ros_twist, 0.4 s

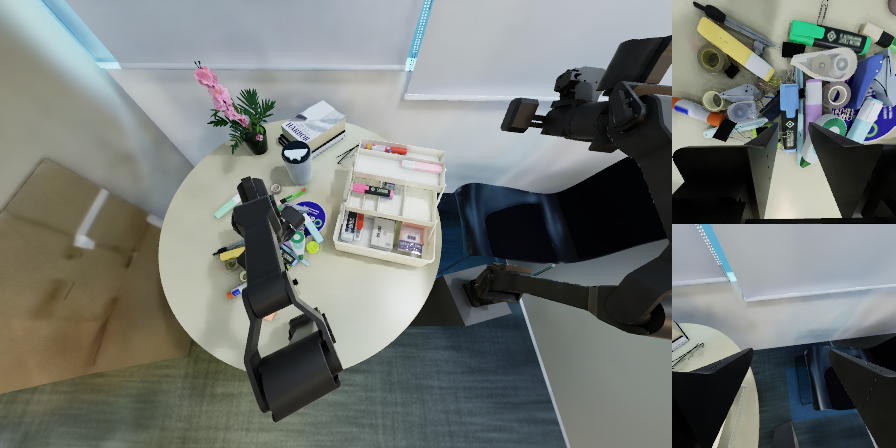R 328 -360 285, 71 -27 -64, -38 -93 -2, 86. L 247 291 65, 14 10 -99, 64 -77 1, 34. Camera 12 182 652, 41 -10 -91, -23 -97 1

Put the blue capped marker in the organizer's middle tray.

right_twist: {linear: {x: 0.000, y: 0.000, z: 0.000}, angular: {x: 0.00, y: 0.00, z: 0.00}}
right_gripper: {position: 0.086}
left_twist: {linear: {x: 0.015, y: 0.012, z: -0.001}, angular: {x: 0.02, y: -0.01, z: 0.01}}
left_gripper: {position: 0.036}
